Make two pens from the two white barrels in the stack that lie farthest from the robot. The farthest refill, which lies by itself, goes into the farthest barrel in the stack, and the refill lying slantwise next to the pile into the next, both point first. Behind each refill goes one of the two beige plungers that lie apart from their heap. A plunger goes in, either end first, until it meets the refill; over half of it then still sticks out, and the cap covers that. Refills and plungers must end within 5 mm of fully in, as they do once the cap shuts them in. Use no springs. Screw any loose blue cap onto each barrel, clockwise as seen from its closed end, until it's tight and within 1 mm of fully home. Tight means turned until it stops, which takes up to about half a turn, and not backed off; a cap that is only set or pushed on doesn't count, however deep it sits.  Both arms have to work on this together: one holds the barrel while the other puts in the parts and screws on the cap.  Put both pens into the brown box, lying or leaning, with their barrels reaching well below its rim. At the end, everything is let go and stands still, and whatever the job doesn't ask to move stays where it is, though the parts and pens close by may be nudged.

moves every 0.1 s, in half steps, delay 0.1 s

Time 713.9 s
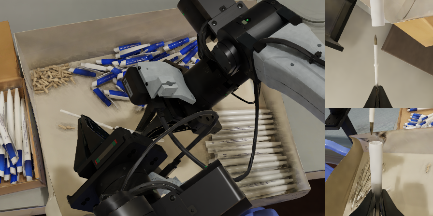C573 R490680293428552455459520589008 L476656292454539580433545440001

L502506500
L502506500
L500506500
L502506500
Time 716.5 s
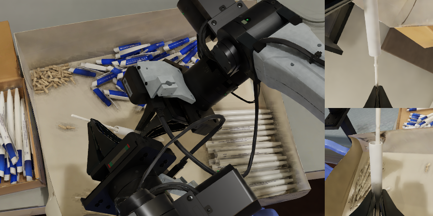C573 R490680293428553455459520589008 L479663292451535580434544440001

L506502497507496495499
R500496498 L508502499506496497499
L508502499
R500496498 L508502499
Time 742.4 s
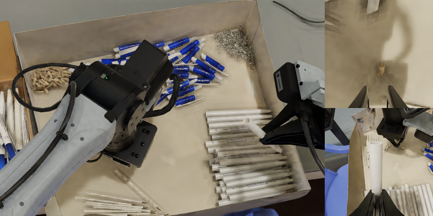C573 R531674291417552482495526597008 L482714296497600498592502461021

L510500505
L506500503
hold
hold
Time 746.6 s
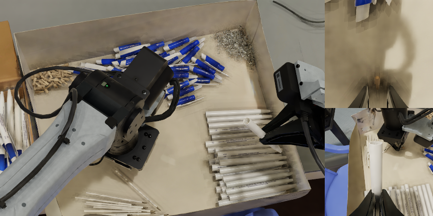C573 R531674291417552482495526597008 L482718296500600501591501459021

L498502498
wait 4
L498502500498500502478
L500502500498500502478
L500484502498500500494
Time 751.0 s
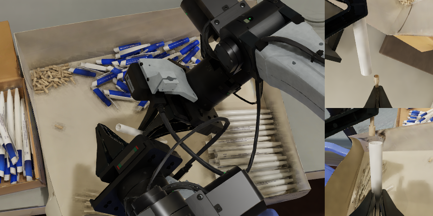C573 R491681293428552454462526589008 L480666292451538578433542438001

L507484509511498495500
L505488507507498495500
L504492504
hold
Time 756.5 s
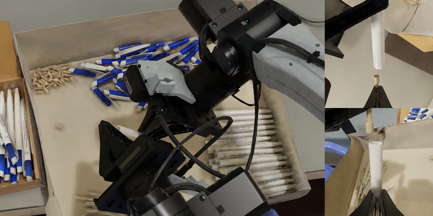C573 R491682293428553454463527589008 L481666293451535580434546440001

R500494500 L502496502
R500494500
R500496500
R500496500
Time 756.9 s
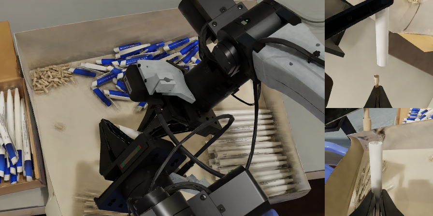C573 R491681293428552455463527589008 L481665293451535580435547440001

R500496500
hold
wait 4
R500500500504496502493 L500500500495504512500
R500500500508494505493 L500500500488508521500
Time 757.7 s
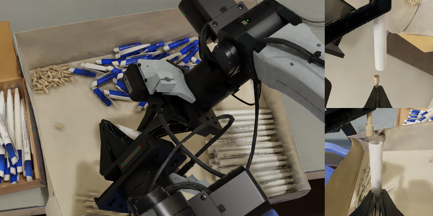C573 R491681293428552455463526589008 L481665293452535580435546440001

R500500500508496505493 L500504500488508521500
R502504498 L502506500490506517500
R502504498 L502510500493504511500
R502506496 L502514500495502510500
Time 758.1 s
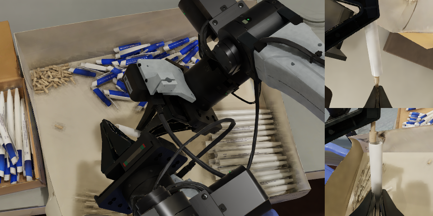C573 R490680293427552455462524589008 L481665293451535580430539440001

R502508496 L502512500495502508500
R502508496 L502510500495502506500
R502506496 L502508500500500502500
R502504496 L504508498502498498500
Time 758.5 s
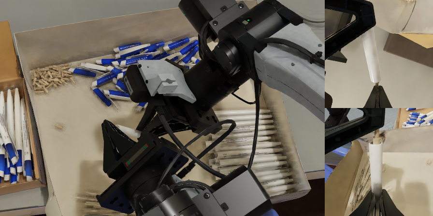C573 R490681293427552455461523589008 L481667293451535580429537440001

R502504498 L504506498
L502504498
hold
hold
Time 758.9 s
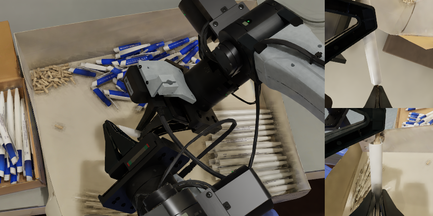C573 R490681293427552455461522589008 L482668293450535579430538439001

hold
hold
hold
L500500500502502502519
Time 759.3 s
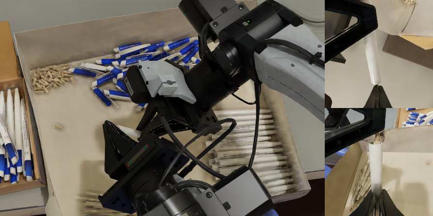C573 R490681293427552455461522589008 L481668293450535579430538439001

L500500500502502502519
L500500500502500502513
hold
hold
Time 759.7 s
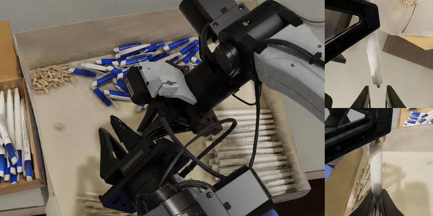C573 R491681293428552455461523589008 L482668293450535579430539439019

hold
R510512501 L495484489
R522526502 L492470479500500500500
R556518500500510500493 L499468486490494481500
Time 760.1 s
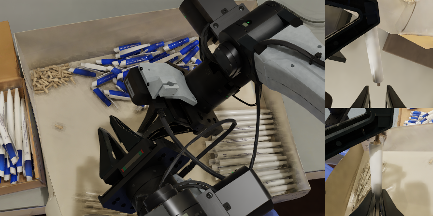C573 R491682292428552454461524589008 L481667293450534579430538439019

R586502505500520500493 L507468495482488458500
R612474506504530500493 L518482516473480431500
R620456509506534503493 L521516526460474417500
R614458504504534502493 L522548537451472410500
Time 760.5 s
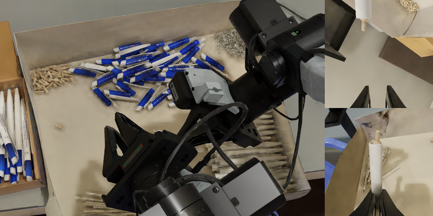C573 R506682291423552462472526592008 L485661293455548576442548435019

R607470499498530500493 L526560535446472406500
R589482495494524497493 L537558528446474402500
R575488492494520497493 L548550523446476398500
R555492490494514497493 L556544522447476396500
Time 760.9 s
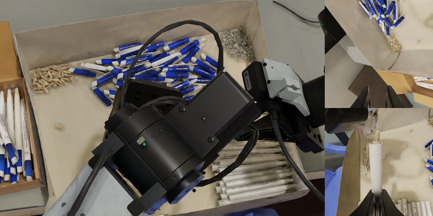C573 R524675292417552478489523597008 L486667302472578556476551417019

R543494488494510497493 L562540523447476394500
R525498493494504497493 L566536527449476392500
R513504493494502497493 L570530527451476390500
R505506494 L579534532455476391500
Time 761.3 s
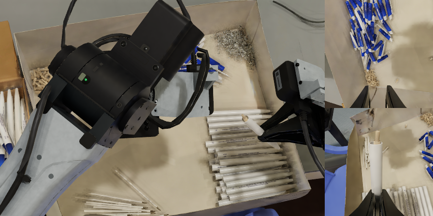C573 R530673291416552483495524597008 L489674307505594533510533406019

R504506496 L585540537459478393500
R504506498 L585560533474486419500
R504506498 L585572531490494443500
R504506500 L579574530500500462500
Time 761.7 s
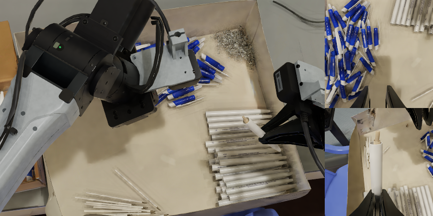C573 R530673291416552482495524597008 L495693311536592514533502406019

R502506500 L573580532503502470500
R502506500 L564578527504504476500
R502506500 L552572520502504482500
R502504502 L544546519504504482500
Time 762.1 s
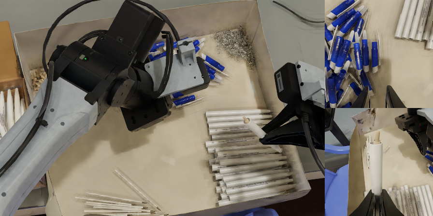C573 R531673291416552482495525597008 L500707313540591514534500406019

R502504502 L540528518504504482500
R500504502 L535506514504504482500
R500504502 L531496507504504484500
R500504502 L528492505502504484500
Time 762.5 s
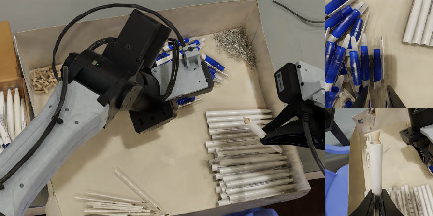C573 R531673291416552482495525597008 L502713315540590515534500406019

R500504502 L526492501501504486500
L524492501499504486500
L522492498499504486500
L520492500499504488500
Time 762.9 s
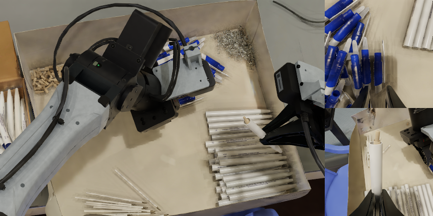C573 R531674291417552482495526597008 L503713315542589516534500406019

L514494499499504492500
L510494499
L506496501
L504498502
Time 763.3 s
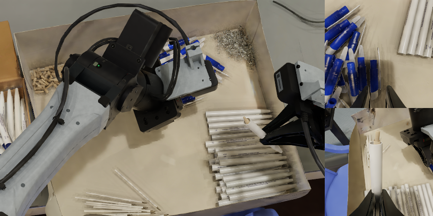C573 R531674291417552482495526597008 L505712315546588514533498406019

L502498504
L499496506
L501492506
L500492504
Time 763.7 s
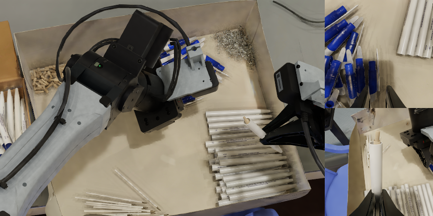C573 R531674291417552482495526597008 L505713315547587514533498405019

L498496502
hold
L496502498
L496502498
hold
L496502498
L496502500
L496502498
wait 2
L502504500500496500500
L508506503
L506506503
L506506503
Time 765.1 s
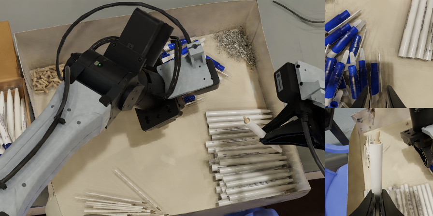C573 R531674291417552482495525597008 L506712315547587514533498406019

L506512503
L506518503
L506522503
L504528502
L504530500
L504530498
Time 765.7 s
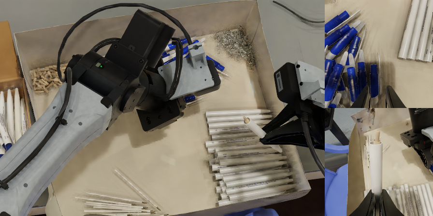C573 R531674291417552482495525597008 L506713315547587515533498406019

L506526497
L506524497
L506522499
L506520501
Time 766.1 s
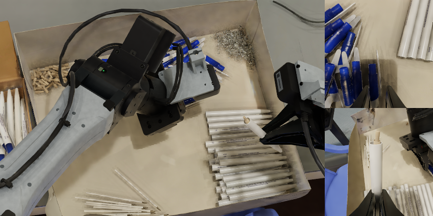C573 R531674291417552482495525597008 L506716314547587514533498406019

L506516503
L504512504
L504510502
L504512502
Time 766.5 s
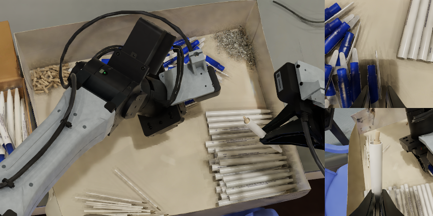C573 R531674291417552482495525597008 L506716314547587515533498406019

L504512502
L502510502
L502510500
L500506500
